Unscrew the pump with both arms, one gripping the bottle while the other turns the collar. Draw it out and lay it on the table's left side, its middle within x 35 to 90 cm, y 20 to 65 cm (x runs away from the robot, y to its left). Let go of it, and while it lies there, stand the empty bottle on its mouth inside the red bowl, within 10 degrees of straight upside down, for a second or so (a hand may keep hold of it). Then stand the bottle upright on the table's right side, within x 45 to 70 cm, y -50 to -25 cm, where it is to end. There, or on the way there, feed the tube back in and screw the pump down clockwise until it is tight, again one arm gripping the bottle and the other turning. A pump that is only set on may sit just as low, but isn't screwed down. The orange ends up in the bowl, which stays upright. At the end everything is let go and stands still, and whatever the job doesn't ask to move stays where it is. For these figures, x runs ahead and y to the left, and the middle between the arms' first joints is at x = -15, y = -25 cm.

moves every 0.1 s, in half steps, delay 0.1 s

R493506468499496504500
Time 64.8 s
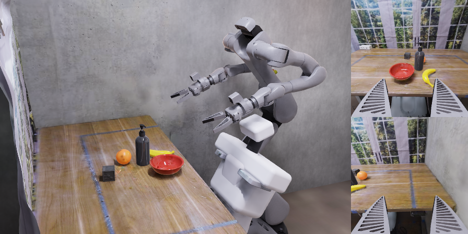C520 R495667786413539471470502595118e653612818 L538664663413537469466499594119e691610715

R486512438496492505500
R476518396495486509500
R468522370493482512500
R464522357493480514500
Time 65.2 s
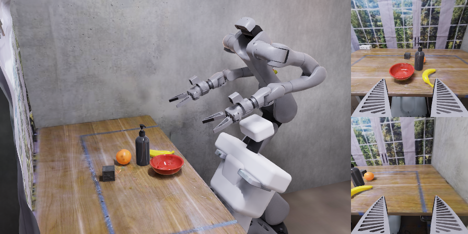C520 R492671770413535464463504593118e648619818 L538664663413537469466499594119e691610715

R462518359493480514500
R460518358493480514500
R460518358493480514500
R460518356493480514500
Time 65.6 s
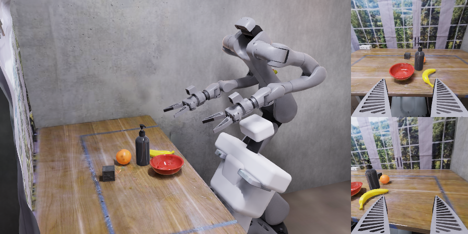C520 R486677742417526451450505587118e636636815 L538664663413537469466499594119e691610715

R462518357493480514500
R462518357493480514500
R460518356492482516500
R461516354492482516500
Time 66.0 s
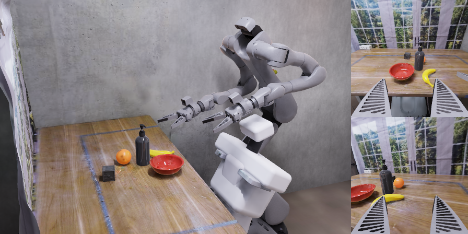C520 R480683713423517439438504579118e620649807 L538664663413537469466499594119e691610715

R460514356493480514500
R460514356491480514500
R461514354491480514500
R468508378491484512500
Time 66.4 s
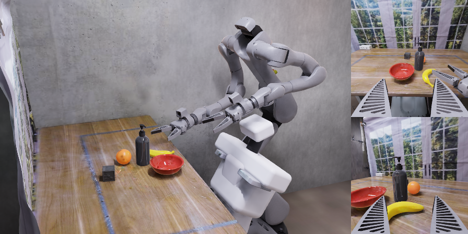C520 R474688685431507428428502569118e601656795 L538664663413537469466499594119e691610715

R471500404494488511500
R483494447496494505500
R490490480
R498494495
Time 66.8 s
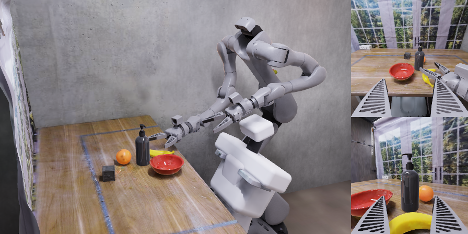C520 R470690670436502423423500564118e587657786 L538664663413537469466499594119e691610715

hold
hold
R501496498
hold
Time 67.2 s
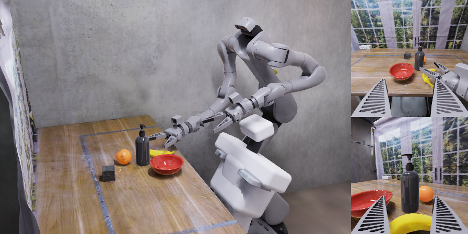C520 R470690669436501423423500564118e586657785 L538664663413537469466499594119e691610715

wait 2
R483498481
R467500463
R445496435
R432492418
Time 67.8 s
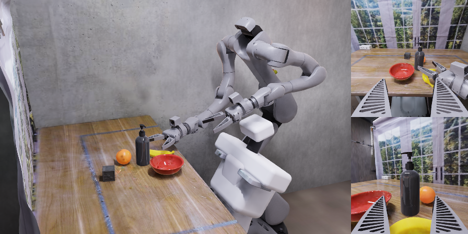C520 R466691665436502423423501564118e581655781 L538664663413537469466499594119e691610715

R433486421
R442484430e401450432
R457486453e421454448
R464486470
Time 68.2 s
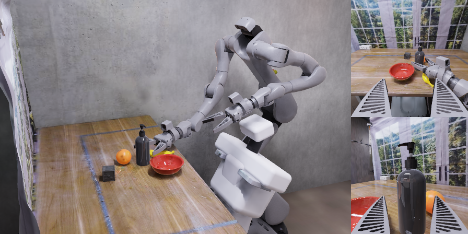C520 R456691651436502423423501564118e564648767 L538664663413537469466499594119e691610715

R480492484
R489492494
R495496502
R496500505
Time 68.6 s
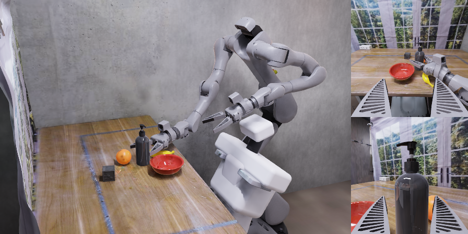C520 R453689647436501423423500564118e558643762 L538664663413537469466499594119e691610715

R496506505
R497508503
R497502501
hold
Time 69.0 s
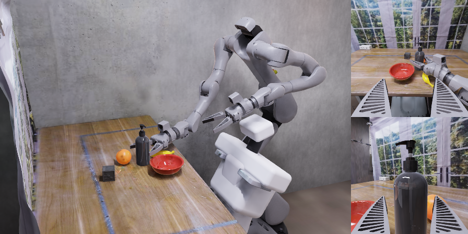C520 R452690648436502423423500564118e558643762 L538664663413537469466499594119e691610715

hold
hold
R500500500500500500460 L500500500500500500485
R500500500500500500460 L500500500500500500485
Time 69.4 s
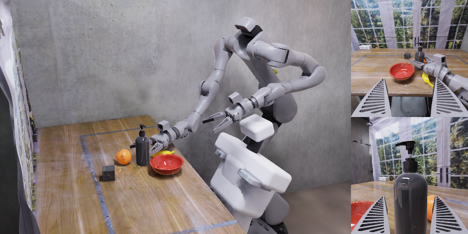C520 R452689648436501423423500564109e557642762 L538664663413537469466499594114e691610715

R500500500500500500460 L500500500500500500495
R500500500500500500460
R500500500500500500460
R500500500500500500460
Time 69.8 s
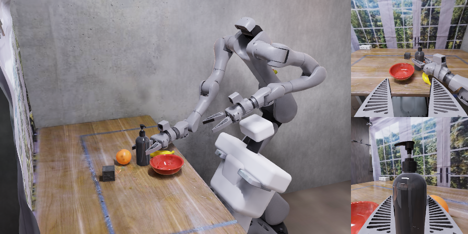C520 R452689648436501423423500564081e558643762 L538664663413537469466499594103e691610715

hold
R500474500 L487498502478512496500
R500450500 L473496503458524493500
R507430511507496509490 L451492506431540490500
R507418517515490518490 L438490507413552488500
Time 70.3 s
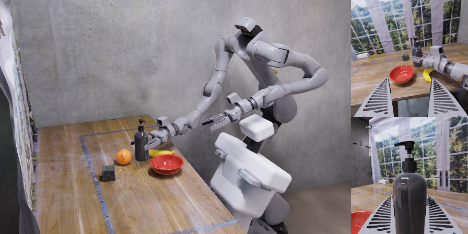C520 R451680647436500423423499564081e562647768 L535664663411535471477520595103e691612707

R508438531530480541490e485542590 L432488512407556486500
R506468543542472560490e446532602 L431488515407556486500
R494492553550468569490 L431488515405554491500
R492490552547468570490 L431490514405552498500
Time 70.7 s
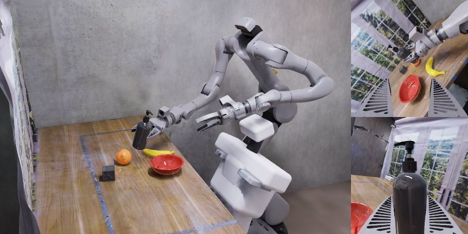C520 R453670653448500414420463548081e559654784 L523663663406530484513576564103e686616680

R493492549547468570490 L431492514404552501500
R493494549548468568490 L433490514401552503500
R493492549548468568490 L434490512400550506500
R493492549547468570490 L434492512401548509500
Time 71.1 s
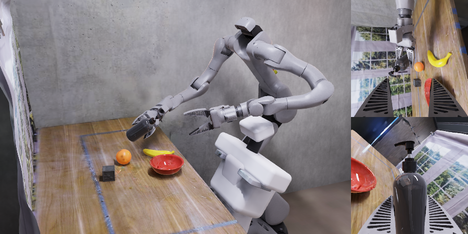C520 R452669662467510406443419512081e544652799 L510661665403524499524597494103e674614657

R494492540539474557490 L433492510402544513500
R494492534531480545490 L433490510402544518500
R500496517516488525490 L433492508403544522500
R500500506505496508490 L431490503402542524500
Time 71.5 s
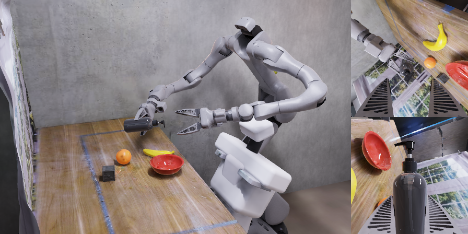C520 R451667669477522405475404484081e533646808 L498661667403519515502569428103e658610642

R504506499 L423490502427530520500
R504508499 L413488505452520515500
R504508499 L413484507475508510500
R504508499 L413482505489502507500
